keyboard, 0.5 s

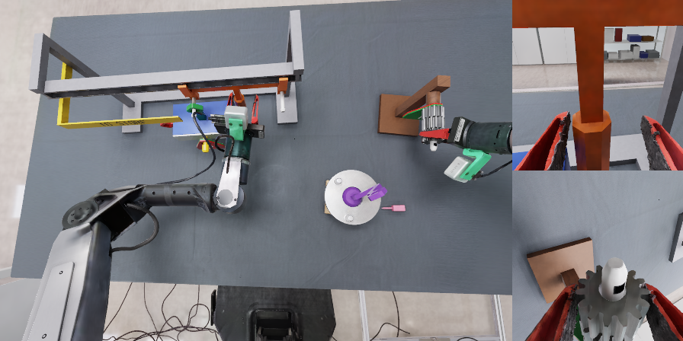R 363 547 159, -40 87 28, -89 -44 13, 42. L -64 522 244, 11 6 99, 99 3 -12, 51. Camera 717, -7 99 15, 100 7 0

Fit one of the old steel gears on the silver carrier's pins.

R> a2 r2 s29 x17
